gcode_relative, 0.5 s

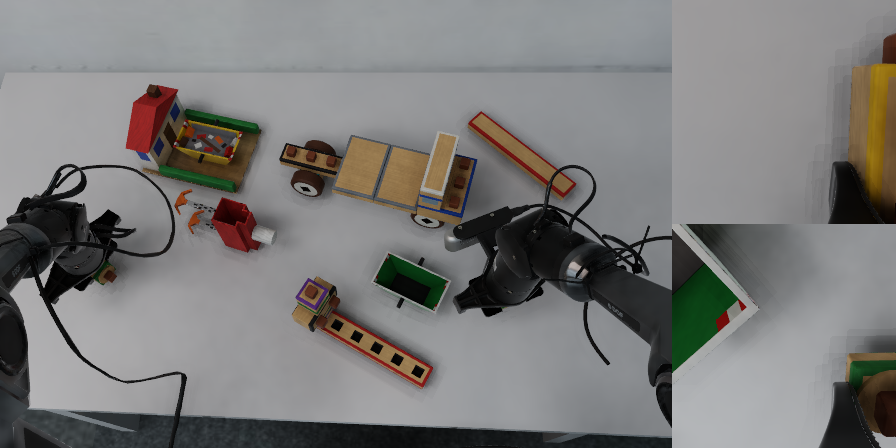R 256 -181 29, 1 -1 -100, 38 -92 1, 30. L 311 409 26, 13 22 -97, 87 -50 1, 31. Camera 1 -6 849, 41 6 -91, 1 -100 -6

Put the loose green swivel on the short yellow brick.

T1 G91 G1 X10.1 Y35.9 Z68.4 A9.2 B-8.1 C2.5 S0.0
T2 G91 G1 X20.0 Y-27.9 Z83.1 A6.9 B-8.8 C-15.6 S0.0
